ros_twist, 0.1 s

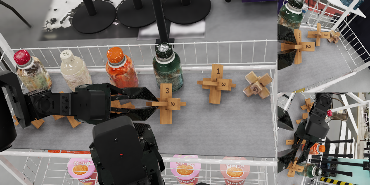R 447 -19 197, 80 41 -44, 44 -90 -4, 41. L 586 -40 77, 40 -71 -58, -82 1 -57, 8. Camera 151 -202 733, 56 24 -79, 14 -97 -19

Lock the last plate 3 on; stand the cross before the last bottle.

right_twist: {linear: {x: -0.020, y: -0.009, z: 0.024}, angular: {x: 0.00, y: 0.00, z: 0.00}}
right_gripper: {position: 0.042}
left_twist: {linear: {x: -0.002, y: -0.002, z: -0.027}, angular: {x: 0.00, y: 0.00, z: 0.00}}
left_gripper: {position: 0.000}
